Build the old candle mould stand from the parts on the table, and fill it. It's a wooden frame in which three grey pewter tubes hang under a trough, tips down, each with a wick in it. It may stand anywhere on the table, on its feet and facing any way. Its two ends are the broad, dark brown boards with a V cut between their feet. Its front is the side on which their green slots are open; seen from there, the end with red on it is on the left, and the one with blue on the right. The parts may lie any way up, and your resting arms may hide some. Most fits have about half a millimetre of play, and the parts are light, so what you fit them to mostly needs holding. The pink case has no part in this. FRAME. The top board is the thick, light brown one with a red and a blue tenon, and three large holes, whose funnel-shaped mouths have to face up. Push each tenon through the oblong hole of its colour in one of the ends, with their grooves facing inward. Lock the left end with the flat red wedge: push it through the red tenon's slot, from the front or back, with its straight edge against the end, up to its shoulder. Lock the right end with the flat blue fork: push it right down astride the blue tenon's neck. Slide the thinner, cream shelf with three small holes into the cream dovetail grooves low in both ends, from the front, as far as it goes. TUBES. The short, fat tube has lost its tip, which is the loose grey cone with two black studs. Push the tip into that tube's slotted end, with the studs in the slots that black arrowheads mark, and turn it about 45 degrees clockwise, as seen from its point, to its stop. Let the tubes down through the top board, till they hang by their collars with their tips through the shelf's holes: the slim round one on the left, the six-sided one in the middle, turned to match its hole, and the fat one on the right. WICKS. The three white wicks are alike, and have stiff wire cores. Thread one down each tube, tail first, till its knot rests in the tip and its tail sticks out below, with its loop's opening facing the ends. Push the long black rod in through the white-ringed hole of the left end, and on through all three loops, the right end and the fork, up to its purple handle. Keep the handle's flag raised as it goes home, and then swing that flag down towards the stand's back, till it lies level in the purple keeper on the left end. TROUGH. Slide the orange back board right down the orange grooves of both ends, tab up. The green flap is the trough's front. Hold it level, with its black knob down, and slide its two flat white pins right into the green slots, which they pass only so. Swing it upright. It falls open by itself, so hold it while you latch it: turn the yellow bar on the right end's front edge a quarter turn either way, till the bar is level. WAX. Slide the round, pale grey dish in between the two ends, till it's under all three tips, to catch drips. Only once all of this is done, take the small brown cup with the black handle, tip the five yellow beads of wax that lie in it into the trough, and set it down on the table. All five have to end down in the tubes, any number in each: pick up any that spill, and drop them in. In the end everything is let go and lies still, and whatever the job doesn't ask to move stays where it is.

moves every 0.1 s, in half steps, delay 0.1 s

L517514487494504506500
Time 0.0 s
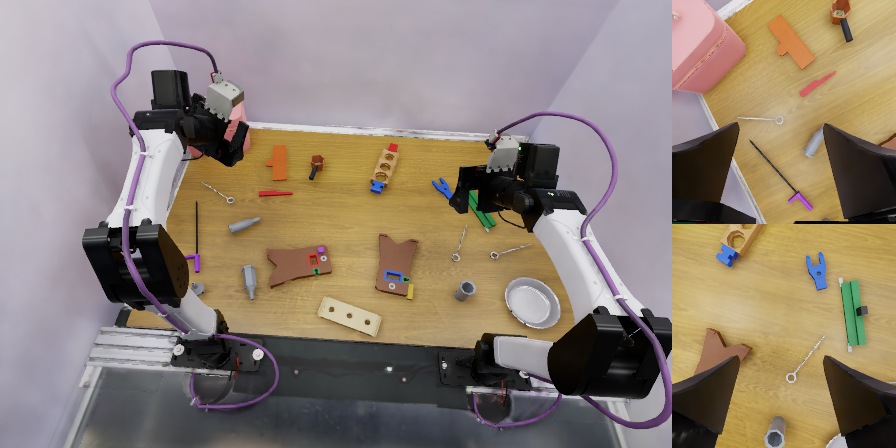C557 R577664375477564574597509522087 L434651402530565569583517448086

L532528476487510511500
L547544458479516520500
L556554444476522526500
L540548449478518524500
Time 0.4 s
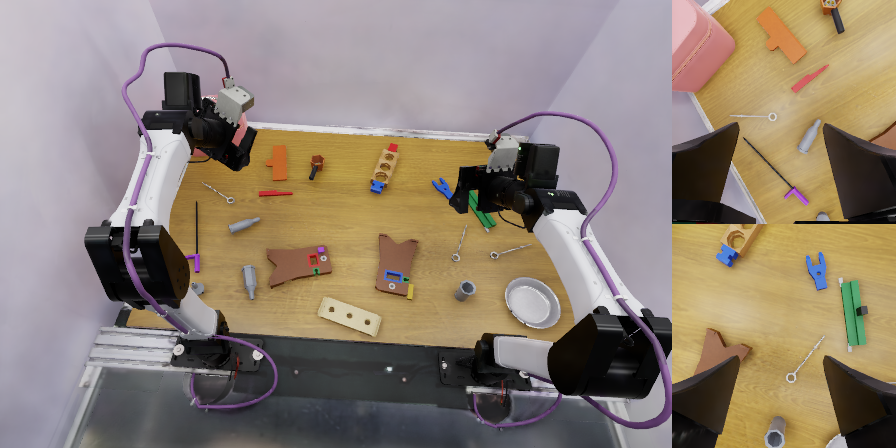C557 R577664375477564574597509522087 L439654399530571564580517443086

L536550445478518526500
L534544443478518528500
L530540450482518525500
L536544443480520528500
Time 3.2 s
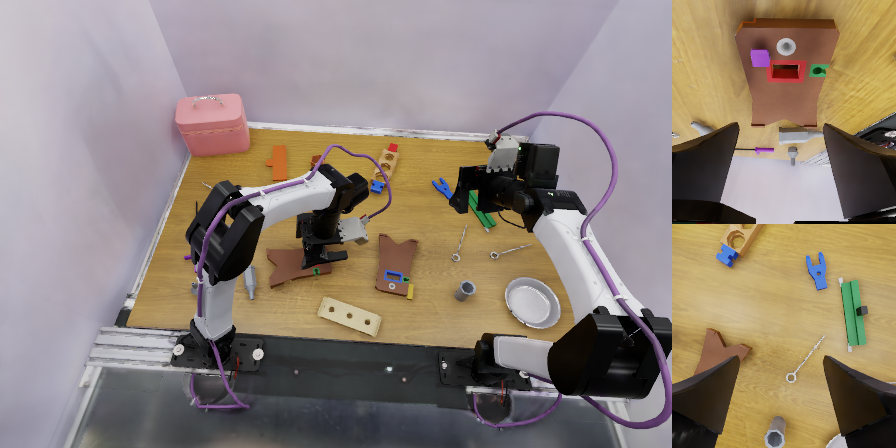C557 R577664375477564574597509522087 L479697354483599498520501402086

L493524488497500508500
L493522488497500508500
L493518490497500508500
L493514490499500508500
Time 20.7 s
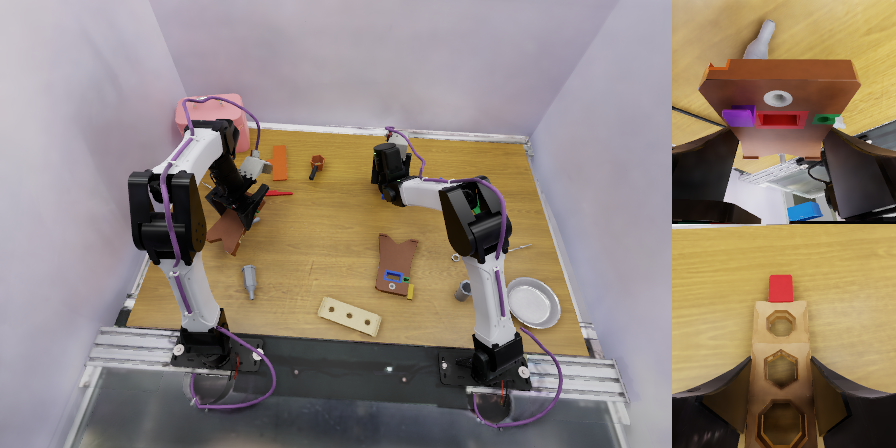C557 R542705430515547587599495486054 L436690375517598494582483446082

R465390513531454510490 L568434523527524464490
R461384513533450510490 L574430525531526462490
R462376505535442511490 L585424532535528455490
R462370503535438511490 L593420535539530451490
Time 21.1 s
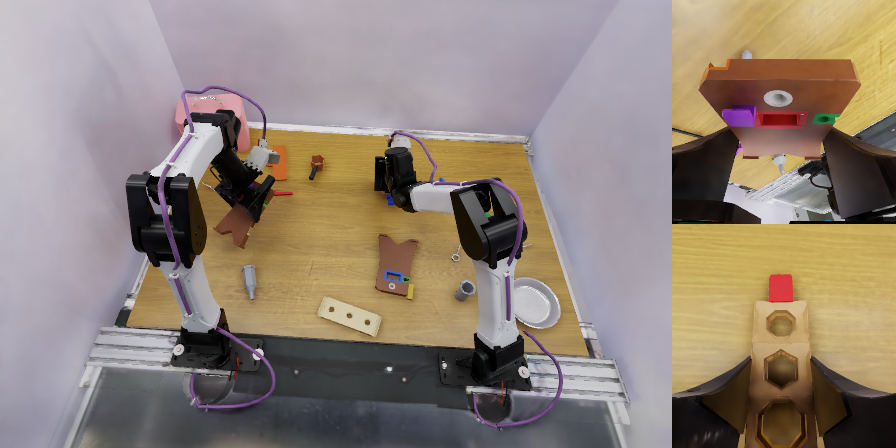C557 R541705424497551586600497505054 L444684378530595500574477437082

R460364505537436513490 L597422539540532449490
R458362505539436513490 L597426543544532449490
R456364501539434513490 L600432551546530446490
R456370497539434511490 L603436559550530446490
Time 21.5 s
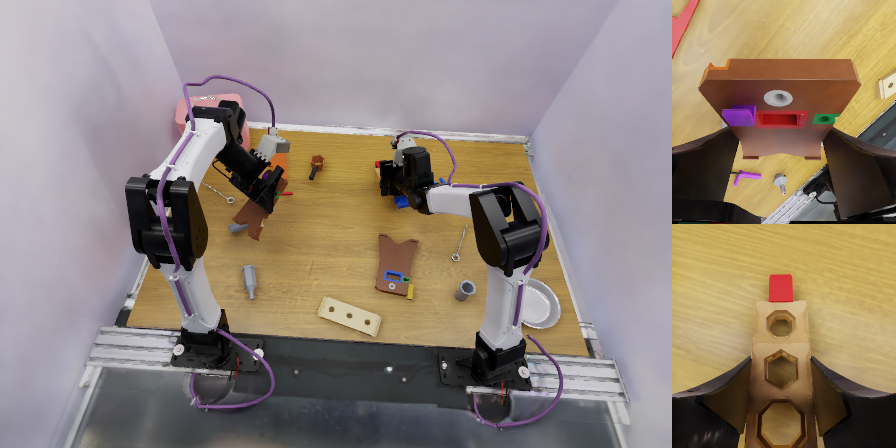C557 R540700418474552582596502530054 L455678381548588505562471427082

R456374495539432511490 L603442563552530444490
R457380489537432509490 L605450566552530444490
R461386483535432507490 L605466564550532442490
R462390477533432508490 L607482560548532442490
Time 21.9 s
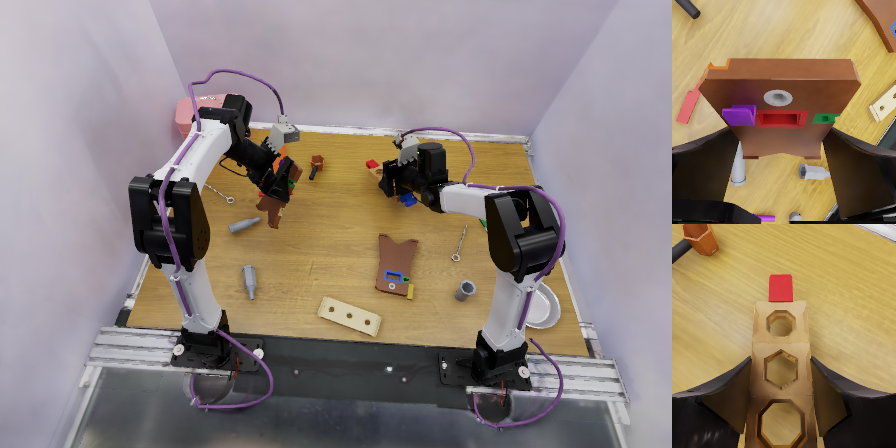C557 R537694414451548573584506553054 L466674388565575512548472417082

R464394475531430508490 L604494554546534442490
R466396474531430508490 L604502550544534443490
R468396476531430506490 L599500541544536445490
R469388482534430505490 L595494533544538443490
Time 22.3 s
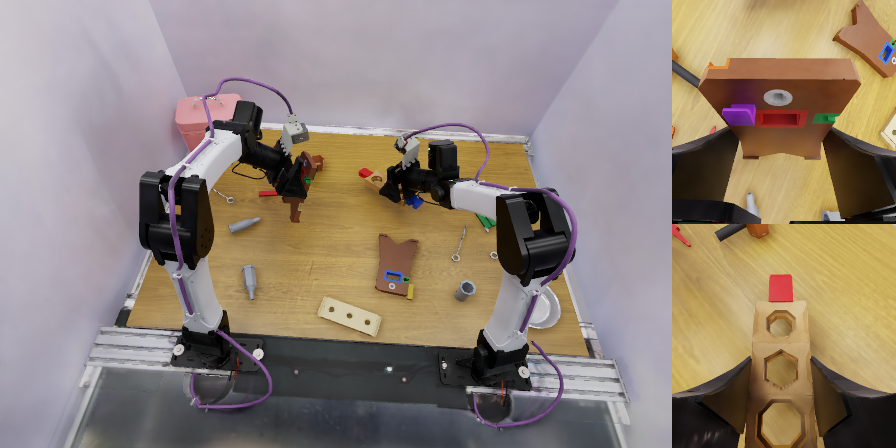C557 R535692406432548555567510573054 L478678394580558513533476409082

R469384484537430507490 L590486519544540443490
R470388480535430509490 L585482508544542443490
R474398476531432510490 L578482492544542445490
R476408472529434512490 L573480481542544447490
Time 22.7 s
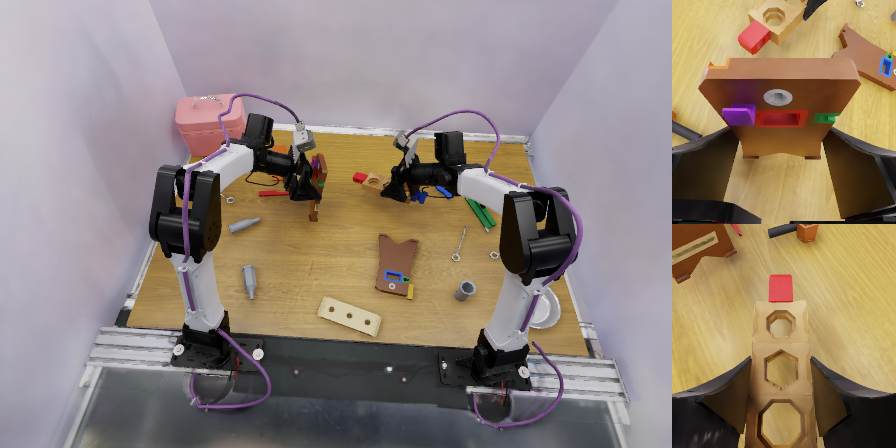C557 R532686401419547536545509589054 L489682397592539508516484402082

R476414470525436516490 L555474482535536457490
R476426468521440518490 L537468487528526468490
R478442478519454519490 L521464492520518476490
R473448484517464519490 L513468491515514483490
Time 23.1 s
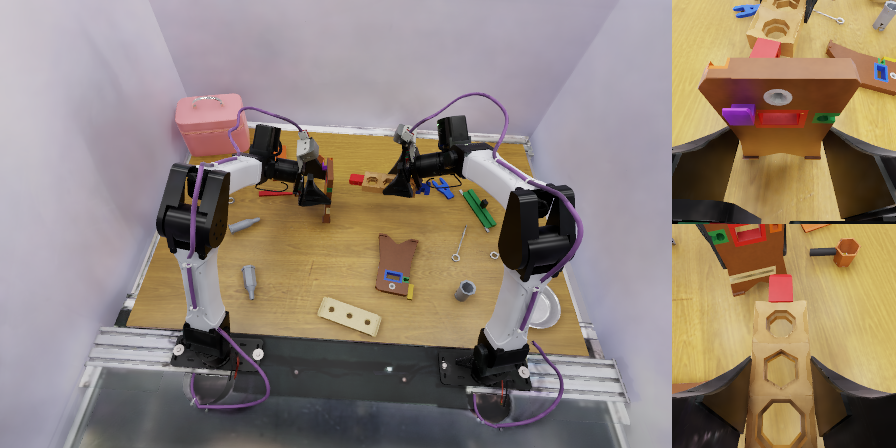C557 R530677396412544516521507597054 L495683396597525501503494400082

R467450492519474519490 L511474489511512485490
R464446505522478520490 L509478487509512487490
R463444513524480520490 L507482489509510489490
R461442515524482520490 L505484492508508493490
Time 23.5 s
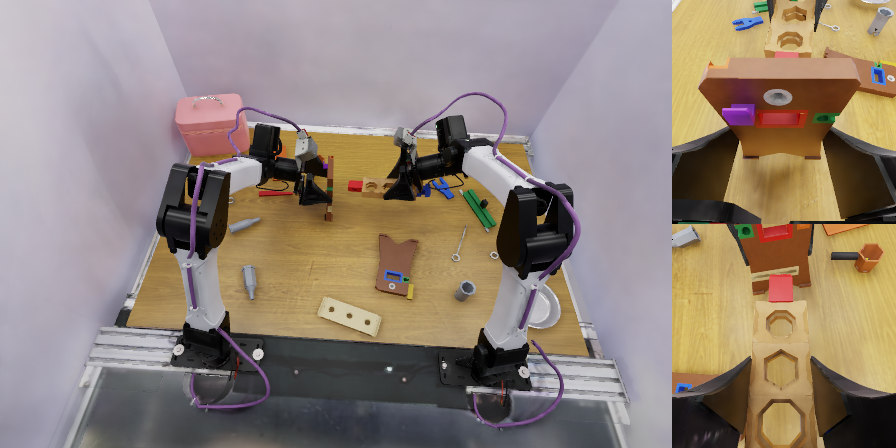C557 R530677392410543508514509599054 L496681395598521498499496400082

R457442515524482520490 L504488496506504496490
R455444513524482520490 L502492500
R457444515523482518490 L502494500
R463446519523484518490
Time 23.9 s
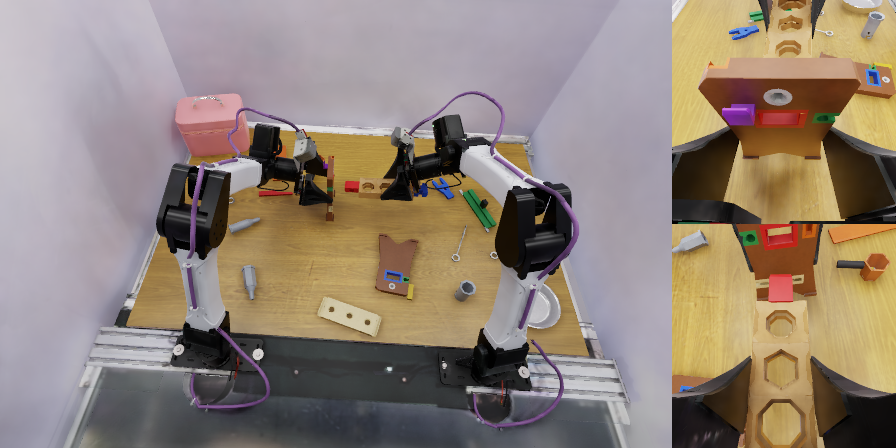C557 R527676391409541506510509599054 L497680394598518496496499400082

R470448522523486518490
R473452520521486518490
R475454520521488516490
R475454520521488516490
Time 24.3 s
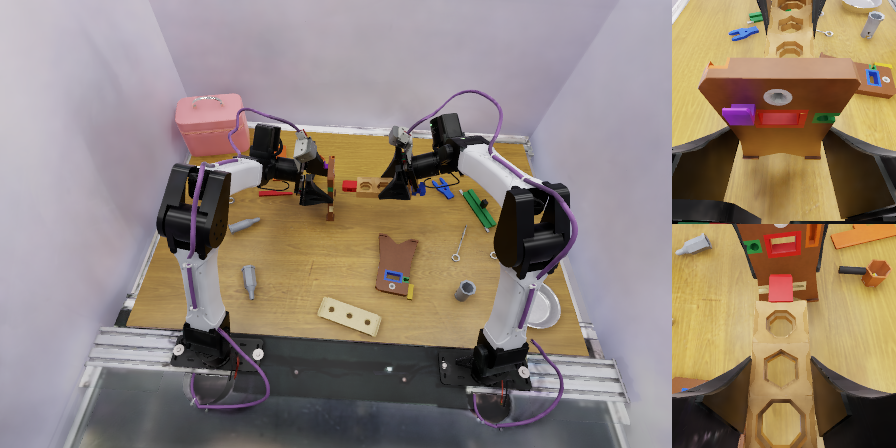C557 R526675391409541505509509599054 L497680394598518496496499400082

R476454522523488516490
R477456520521488516490
R483468513517490513490
R490482507511494509490
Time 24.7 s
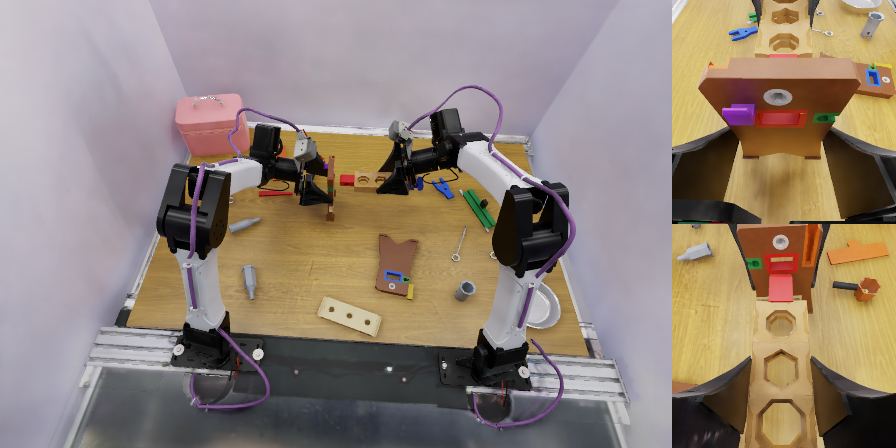C557 R524671393407536504505503600054 L497679394598518496496499400082

R496494502504498504490
hold
L498504502
R502504498 L498504502
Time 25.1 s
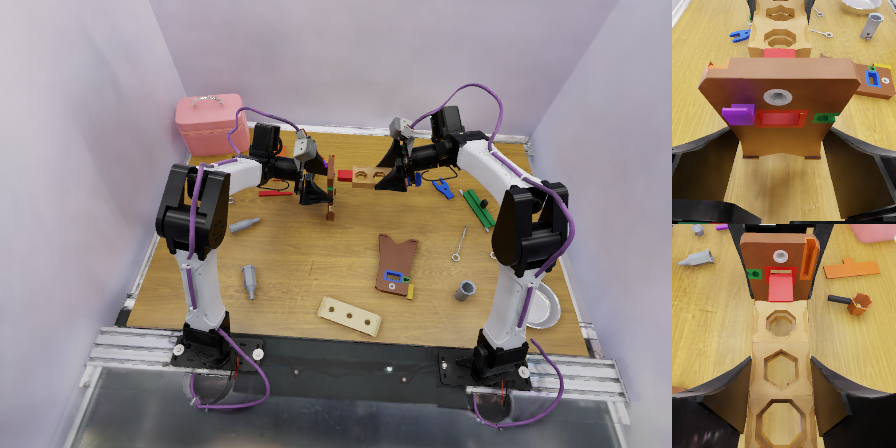C557 R522669394406533503503499600054 L497679394598518496496500400082

R502504498 L498504502
R502506498 L498504502
R502506498 L498504502
R502504498 L498504502
R502504498
R502504498
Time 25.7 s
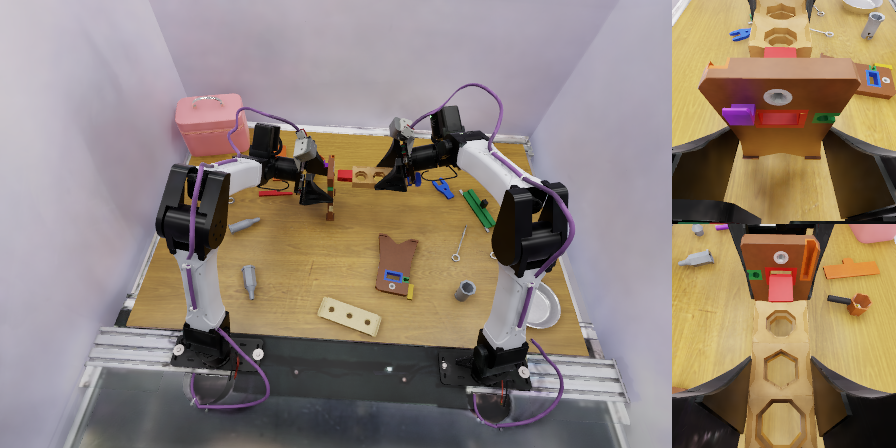C557 R522668394406533503503499600054 L497679394598518496496499400082

R502504498
R502504498
R502504498
R502504498
R502504498
R502504498
R496506498498502496490
R490506499496502494490
R484506499495502492490
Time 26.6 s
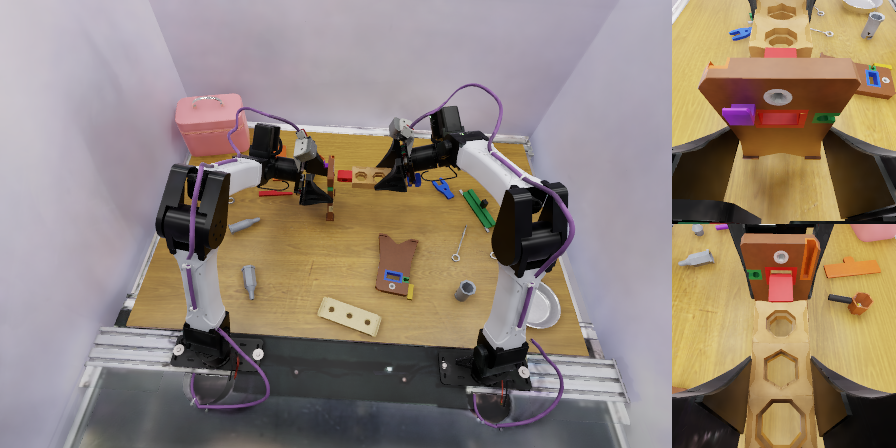C557 R522669394406533503503500600054 L497679394598518496497499400082

R486504501496500494490
R492502505
R499498510
R501494512
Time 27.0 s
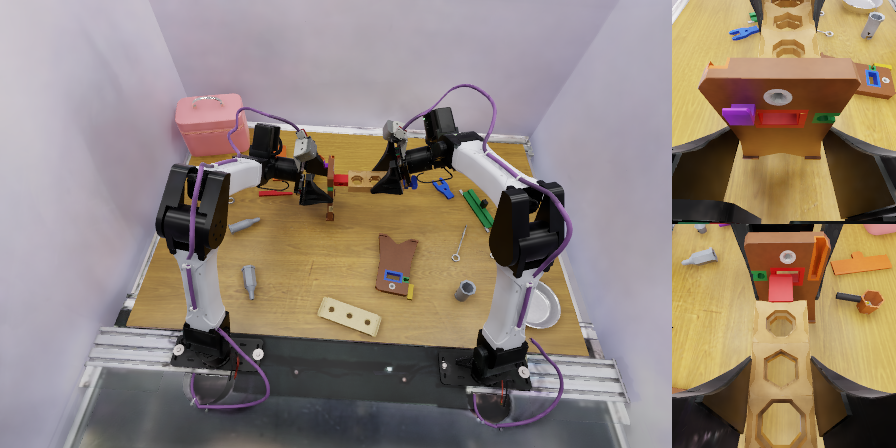C557 R520670392407536501503503600054 L497679394598518496497499400082

R501492514
R499490514
R501492512
R500496506
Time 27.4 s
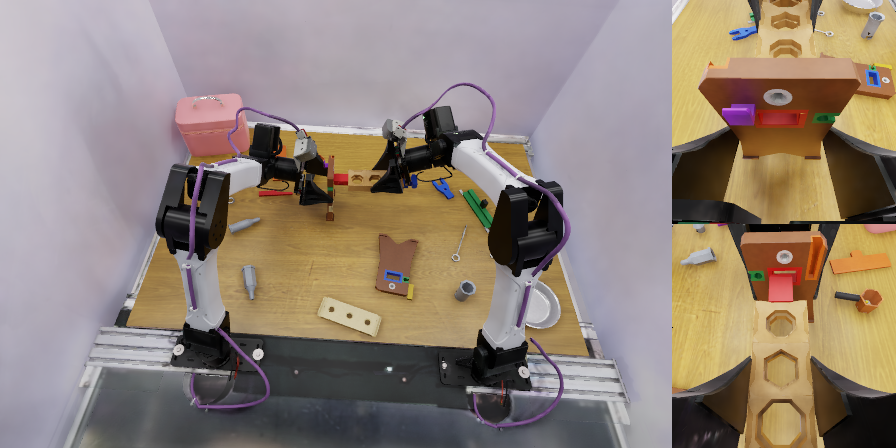C557 R520670393407536502503503600054 L497679394598519496497499400082

R500496504
R500496504
R500496504
R500498504
hold
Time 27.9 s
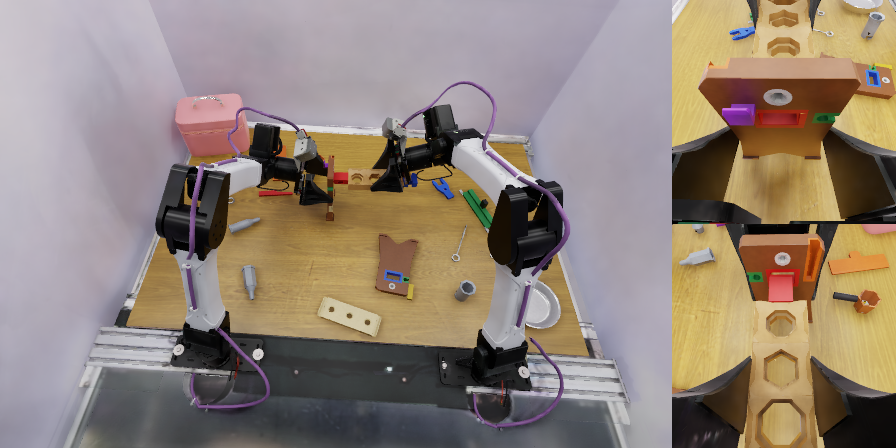C557 R520670393407536502503503600054 L497679394598519496497499400082

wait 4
R502500502
R502500504502502500490
R502500504
hold
hold
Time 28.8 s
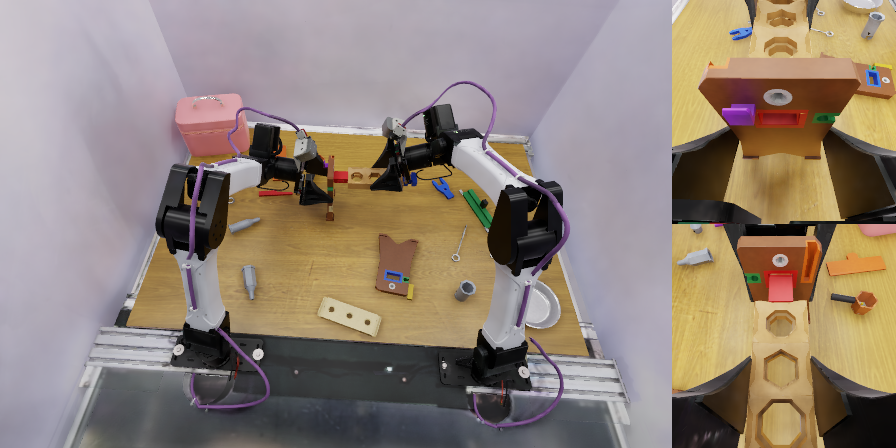C557 R520669394407536502503501600054 L497679394598519496497499400082

R502502498
R502504496
R502504496
R502502496
R502504496
R502504496
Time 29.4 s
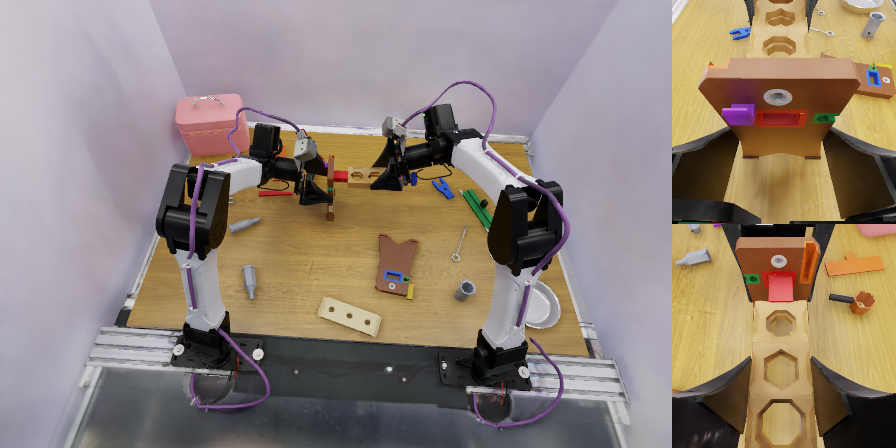C557 R520669394407536503504501600054 L497679394598519496497499400082

R502502496
R502502496
hold
hold
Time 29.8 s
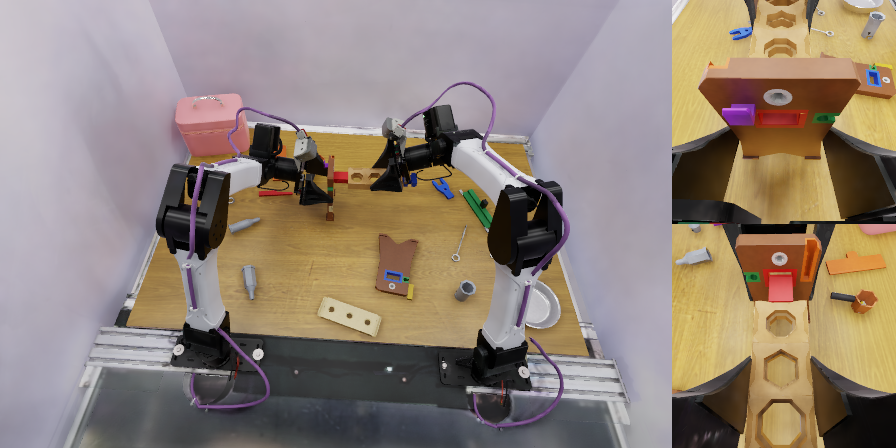C557 R520670394407536503504502600054 L497679394598519496497499400082

R500496498
R500494498
R500494498
R500496500
R500496498
R500496500
R500496500
R500496500
R500496500
R500496500
R500496500
R500496500
R502496500
R504496502
R504496502
R502496500
R502496500
R502496500
R502496500
R502496500
R502496500
R502496502
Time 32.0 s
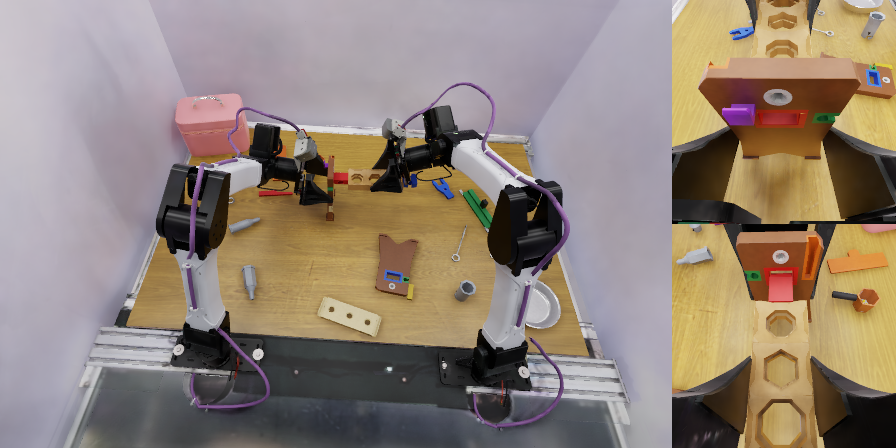C557 R520670394407536503504502600054 L497679394598519496497499400082

R500494504
R500494506
R500494506
R500496504
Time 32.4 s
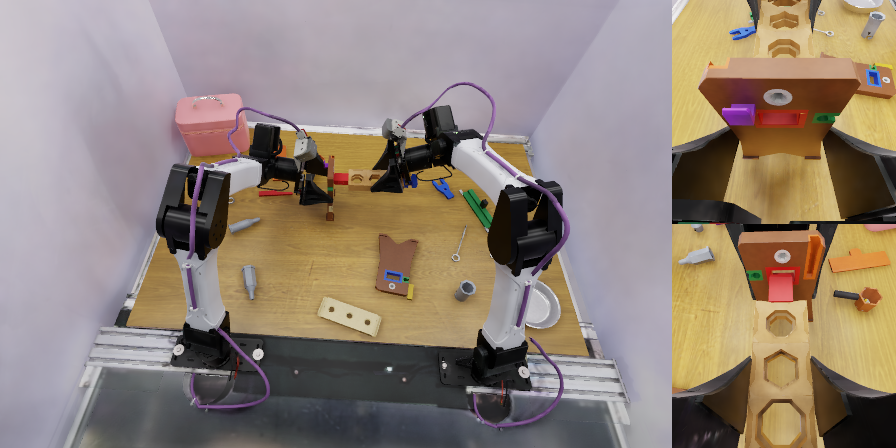C557 R520670393407537502504503600054 L497679394598519496497499400082

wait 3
R492498501
R488498501
R484498501
R482498499
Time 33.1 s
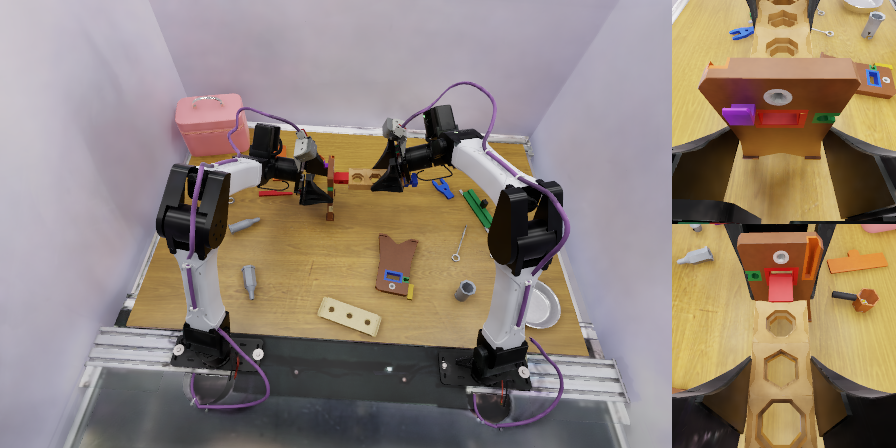C557 R520670394407536503504502600054 L497679394598519496497499400082

R484498501
R482500499
R484502497
R484502497
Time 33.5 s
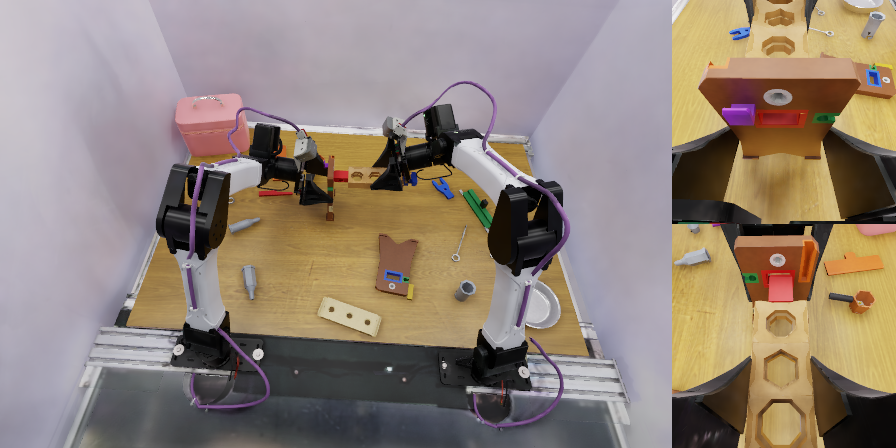C557 R520670395407536503504501600054 L497679394598519496497499400082

R484502497
R484502497
R484502497
R484502497
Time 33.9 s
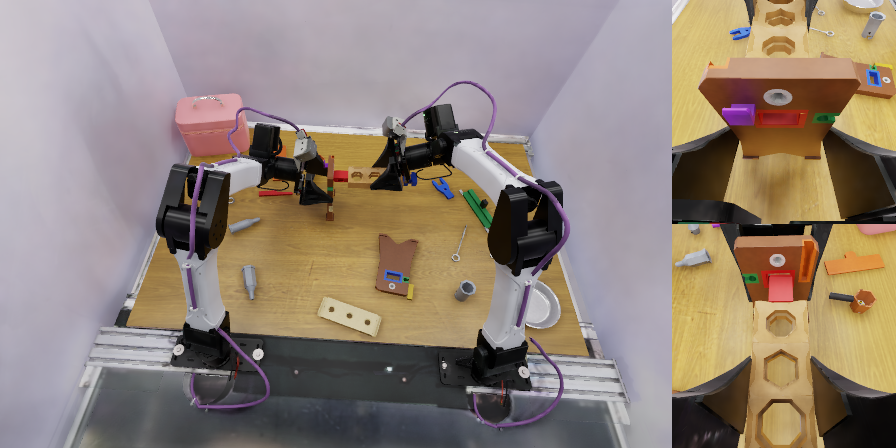C557 R520669395407536504505502600054 L497679394598519497497499400082

R488502497
R492502497 L504500498
L504500496
R506502498 L504500498
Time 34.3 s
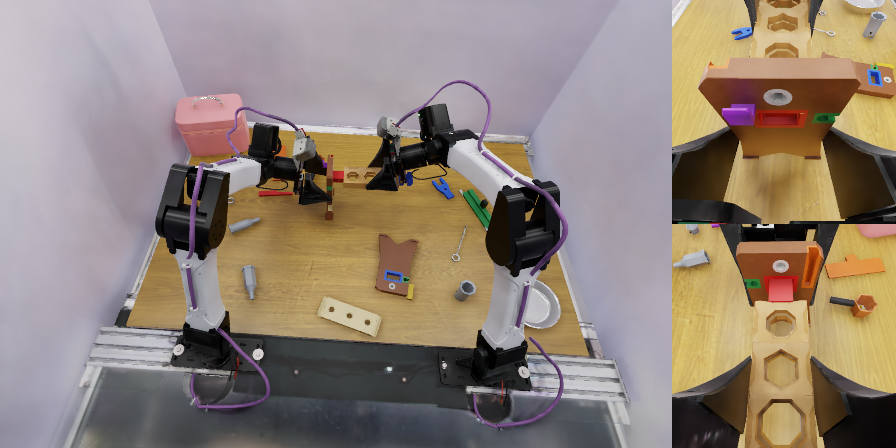C557 R517669394407537503504501600054 L496679395598518497497499400082

R508502497
R508504497
R506502498
R504502496
R502502496
R502502496
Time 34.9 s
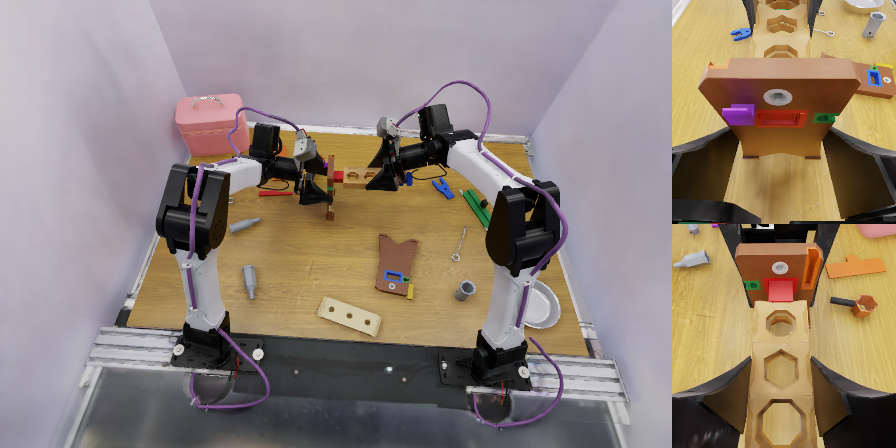C557 R517669394407537503504501600054 L497679394598518496497499400082

R502502498
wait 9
R492504499498498502490
R482504501
R474502500498496504490
R466502502
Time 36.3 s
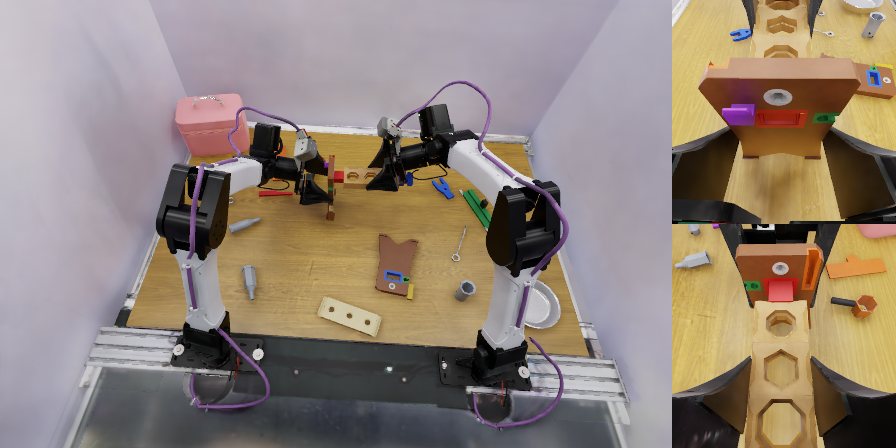C557 R517669394407536503504501600054 L497679394598518496496499400082

R462502505
R456502505
R452502506502496504490 L500504498
R448504506504496504490 L500504498
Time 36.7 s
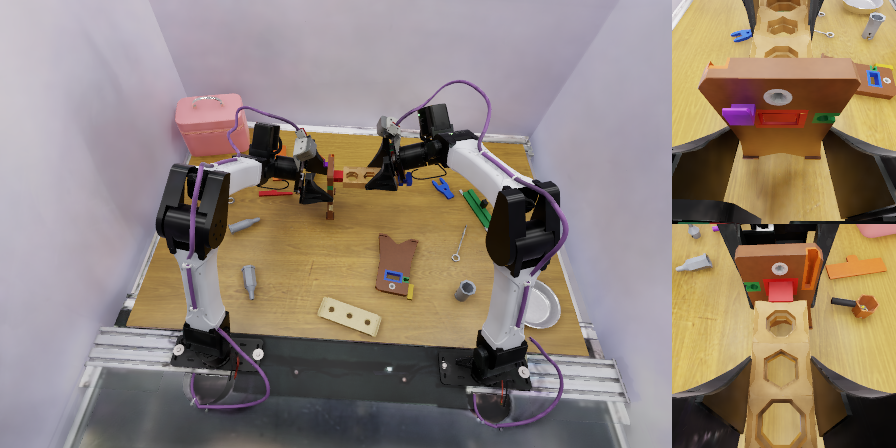C557 R517669394407536504505503600054 L497678395598518497497500400082

R444502504504492504490 L502504496
R438502503504488506490 L506504496
R438502503504488506490 L508504493
R444500504503488508490 L504504498
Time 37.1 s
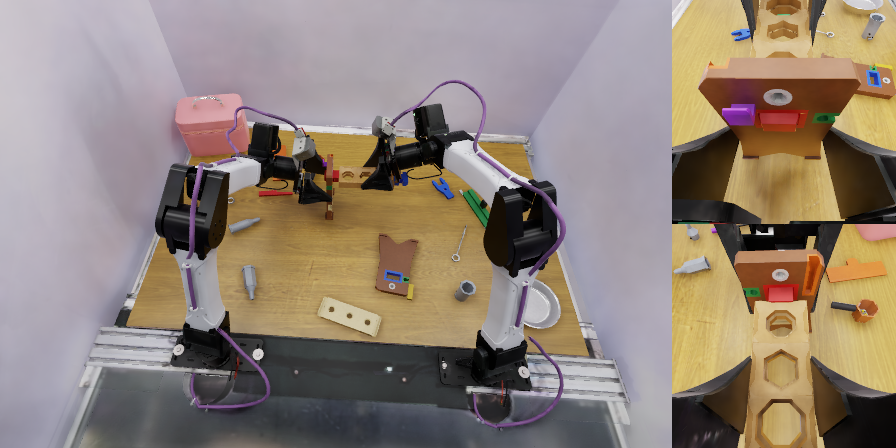C557 R513669394407536503504502600054 L497679394598518496496499400082

R462498505502492506490 L496504502
R466498506502492506490 L496502504
R474498506502494504490 L496502502
R480498505502496504490 L496502502
